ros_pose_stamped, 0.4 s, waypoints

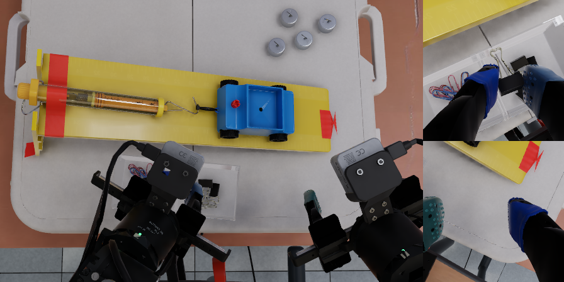R 231 -161 126, 51 26 -82, 44 -90 -1, 45. L 235 13 95, 51 -28 -81, -50 -87 -1, 21. Camera 204 -35 638, 16 3 -99, 1 -100 -2
right_pose: {position: {x: 0.2306, y: -0.1606, z: 0.1261}, orientation: {x: -0.930, y: -0.212, z: -0.293, w: 0.071}}
right_gripper: {position: 0.0445}
left_pose: {position: {x: 0.2350, y: 0.0126, z: 0.0953}, orientation: {x: 0.920, y: -0.247, z: 0.296, w: 0.072}}
left_gripper: {position: 0.0206}

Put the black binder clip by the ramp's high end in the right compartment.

right_pose: {position: {x: 0.2307, y: -0.1604, z: 0.1261}, orientation: {x: -0.930, y: -0.212, z: -0.293, w: 0.071}}
right_gripper: {position: 0.0448}
left_pose: {position: {x: 0.2316, y: -0.0191, z: 0.0787}, orientation: {x: 0.922, y: -0.257, z: 0.280, w: 0.077}}
left_gripper: {position: 0.0000}
